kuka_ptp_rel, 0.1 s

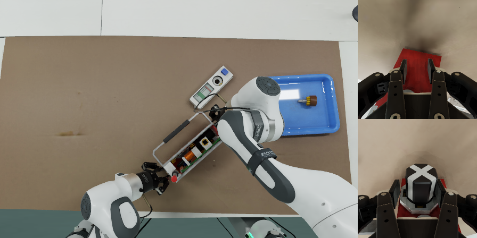R joints 16 16 2 -114 19 119 56, 503 -167 47, -24 22 -95, -73 -69 2, 53. L joints -23 -12 -35 -154 -94 161 -99, 309 44 45, 15 -60 -79, 75 59 -30, 37. Camera 440 -9 867, 11 1 -99, 1 -100 0

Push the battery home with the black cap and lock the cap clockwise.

R: PTP_REL {A1 -0.03, A2 0.01, A3 -0.02, A4 0.01, A5 0.07, A6 -0.02, A7 0.02}
R: GRIP(53.4)
L: PTP_REL {A1 0.01, A2 -0.05, A3 0.03, A4 -0.07, A5 -0.01, A6 -0.05, A7 0.03}
